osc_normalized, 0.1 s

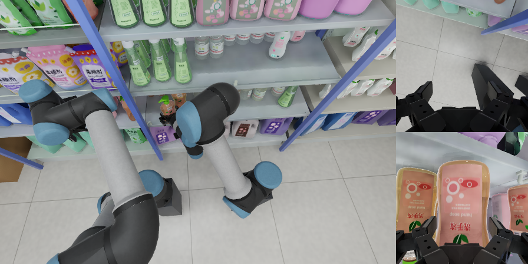R 419 179 103, 83 41 -38, -44 90 1, 79. L 189 490 301, -2 0 -100, 25 -97 -1, 85. Camera -199 38 1029, 45 -1 -89, -7 -100 -2

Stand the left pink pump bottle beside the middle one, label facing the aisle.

[0.122, 0.081, -0.002, -0.005, 0.002, -0.174, 0.07, 0.000, 0.000, 0.000, 0.000, 0.000, 0.000, -1.00]
